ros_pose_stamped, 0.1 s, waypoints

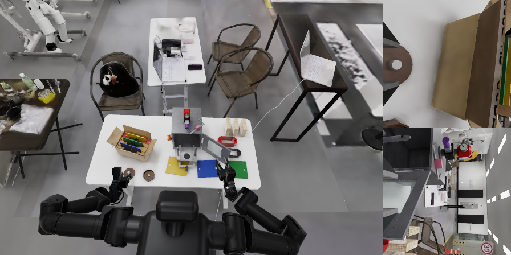R 439 -220 228, 97 24 -11, 24 -97 0, 39. L 367 384 65, 77 0 -64, 0 -100 0, 44. Camera -106 -48 1380, 56 2 -83, 6 -100 2
right_pose: {position: {x: 0.4388, y: -0.2197, z: 0.2279}, orientation: {x: -0.740, y: -0.090, z: -0.662, w: 0.079}}
right_gripper: {position: 0.0392}
left_pose: {position: {x: 0.3669, y: 0.3843, z: 0.0652}, orientation: {x: -0.906, y: 0.002, z: -0.424, w: 0.001}}
left_gripper: {position: 0.0445}

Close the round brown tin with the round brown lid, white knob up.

right_pose: {position: {x: 0.4391, y: -0.2198, z: 0.2281}, orientation: {x: -0.743, y: -0.090, z: -0.659, w: 0.078}}
right_gripper: {position: 0.0396}
left_pose: {position: {x: 0.3801, y: 0.3837, z: 0.0469}, orientation: {x: -0.906, y: 0.002, z: -0.424, w: 0.000}}
left_gripper: {position: 0.0453}
